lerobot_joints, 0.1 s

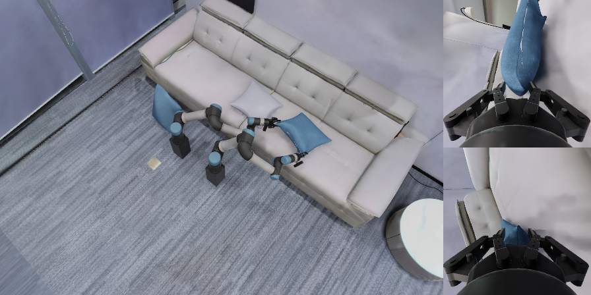R joints -249 -54 90 -174 -51 71, 552 -864 522, 80 -30 -52, -41 37 -84, 55. L joints -238 -29 54 -195 -81 78, 664 -495 557, 64 -75 -17, -25 1 -97, 54. Camera -813 -1030 2933, 35 30 -89, 64 -76 0
{"right_j1.pos": -248.7, "right_j2.pos": -53.9, "right_j3.pos": 90.4, "right_j4.pos": -173.9, "right_j5.pos": -50.6, "right_j6.pos": 71.2, "right_grip.pos": 64, "left_j1.pos": -238.2, "left_j2.pos": -28.8, "left_j3.pos": 54.5, "left_j4.pos": -195.4, "left_j5.pos": -81.3, "left_j6.pos": 77.7, "left_grip.pos": 64}

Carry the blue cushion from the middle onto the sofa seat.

{"right_j1.pos": -248.4, "right_j2.pos": -53.3, "right_j3.pos": 90.6, "right_j4.pos": -174.5, "right_j5.pos": -50.0, "right_j6.pos": 71.1, "right_grip.pos": 40, "left_j1.pos": -238.5, "left_j2.pos": -27.9, "left_j3.pos": 54.4, "left_j4.pos": -195.5, "left_j5.pos": -81.6, "left_j6.pos": 77.7, "left_grip.pos": 31}
